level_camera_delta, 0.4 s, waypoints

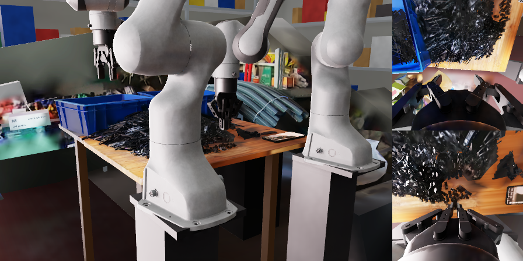R 97 245 1161, 0 100 -2, 88 1 48, 9. L -300 94 1195, 0 100 0, 62 0 -78, 85. Camera 337, 0 23 97, 100 0 0

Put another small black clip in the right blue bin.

R437446627502498501491 L500500500500500500500
